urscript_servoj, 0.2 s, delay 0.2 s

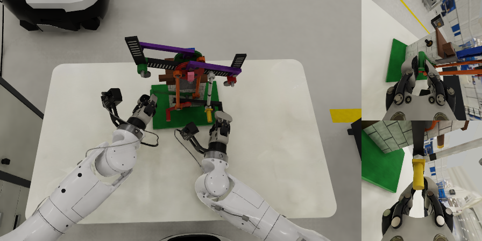R joints 110 82 -146 -72 -148 26 60, 546 -106 78, 97 -24 -8, 0 -31 95, 14. L joints 56 -49 -34 -96 -22 23 11, 581 119 156, 87 -38 -30, 1 -61 79, 15. Camera 186 53 897, 39 -2 -92, -6 -100 0
servoj([1.9175, 1.4313, -2.5489, -1.2563, -2.5807, 0.4490, 1.0449]) # right
rq_move(226) # right
servoj([0.9843, -0.8494, -0.5953, -1.6816, -0.3798, 0.4043, 0.1842]) # left
rq_move(224) # left

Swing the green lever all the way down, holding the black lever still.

servoj([1.9127, 1.4309, -2.5509, -1.2547, -2.5744, 0.4461, 1.0406]) # right
rq_move(240) # right
servoj([1.0657, -0.8698, -0.6333, -1.5884, -0.4484, 0.1935, 0.1868]) # left
rq_move(238) # left
